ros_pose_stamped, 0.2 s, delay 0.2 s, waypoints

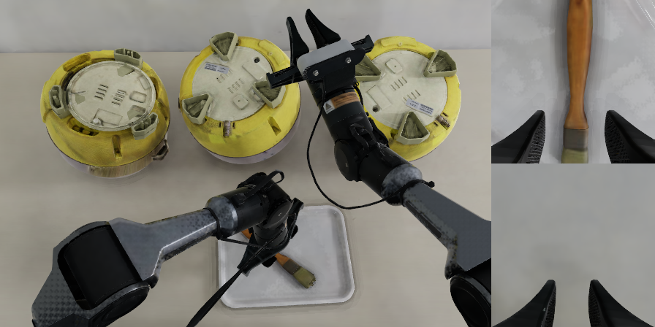R 479 -70 363, 91 37 21, 36 -93 9, 25. L 210 -32 50, -7 -8 -99, 78 -62 -1, 44. Camera -3 -11 863, 44 4 -90, 2 -100 -4
right_pose: {position: {x: 0.4788, y: -0.0699, z: 0.3629}, orientation: {x: -0.609, y: -0.148, z: -0.771, w: 0.114}}
right_gripper: {position: 0.0252}
left_pose: {position: {x: 0.2096, y: -0.0320, z: 0.0500}, orientation: {x: 0.900, y: 0.433, z: -0.050, w: 0.021}}
left_gripper: {position: 0.0440}

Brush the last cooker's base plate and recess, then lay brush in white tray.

right_pose: {position: {x: 0.4792, y: -0.0704, z: 0.3632}, orientation: {x: -0.607, y: -0.150, z: -0.771, w: 0.118}}
right_gripper: {position: 0.0261}
left_pose: {position: {x: 0.2109, y: -0.0311, z: 0.0196}, orientation: {x: 0.900, y: 0.436, z: -0.018, w: 0.005}}
left_gripper: {position: 0.0438}
